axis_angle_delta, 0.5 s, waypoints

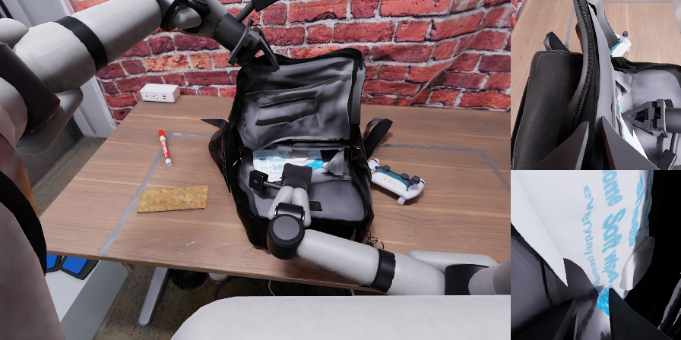R 524 -50 64, 87 -23 -45, 43 -10 89, 24. L 605 21 320, -2 -81 -59, -100 4 -3, 10. Base. Camera 64 61 548, 70 0 -71, 0 -100 0

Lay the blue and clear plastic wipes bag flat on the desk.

right position: -0.9 0.5 0.9; rotation: 0.20 -0.16 0.97 4.3; gripper: 3.4
left position: 0.0 0.0 -0.1; rotation: 0.09 -0.99 -0.14 0.7; gripper: 0.7
base: 0.0 0.0 0.0
